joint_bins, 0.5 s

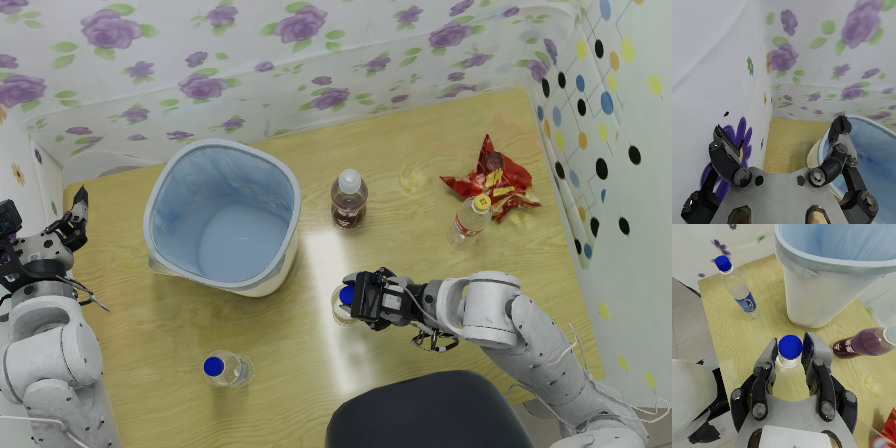R joints -80 -62 73 -135 -43 -23 67, 337 -20 267, 38 79 -49, 91 -42 2, 34. L joints 58 -61 -99 -119 63 10 -71, 549 375 460, 96 7 -28, 8 -100 1, 120. Camera 197 38 1279, 25 -7 -97, -26 -96 0

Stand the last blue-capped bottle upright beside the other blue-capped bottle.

142 114 93 131 114 132 132 34 128 128 128 128 128 128 128 255
